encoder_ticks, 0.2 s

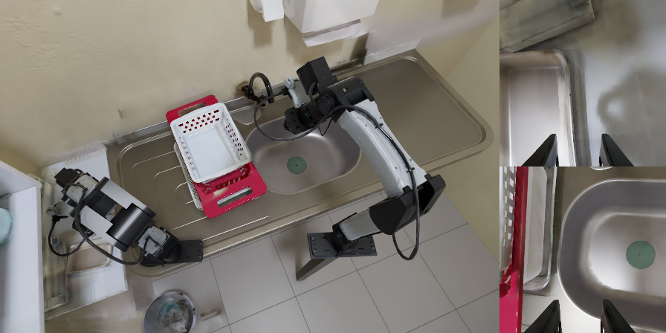R joints 26 82 94 -73 -8 3, 286 -112 275, 37 33 -87, 45 -88 -15, 27. L joints 55 81 43 -40 -33 -33, 69 534 59, -35 45 -82, 93 10 -34, 27. Camera -176 10 904, 47 0 -88, -4 -100 -2
2341,2985,3114,1221,1958,2079,27,2673,2973,2539,1587,1673,1676,27

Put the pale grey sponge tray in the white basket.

2339,2970,3117,1217,1954,2060,28,2684,2983,2520,1634,1636,1666,26
